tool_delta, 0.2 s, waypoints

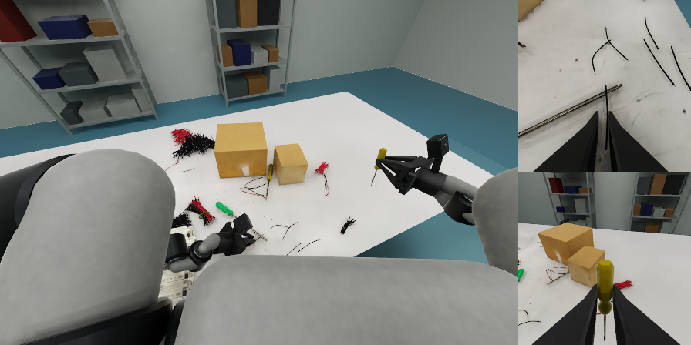R 345 345 372, -56 17 81, 82 0 57, 17. L -20 581 249, 74 58 33, 40 0 -92, 11. Base. Camera 594, 1 73 69, 100 -1 0

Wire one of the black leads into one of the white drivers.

R500500500500500500483 L498502501499500499489 B500500500
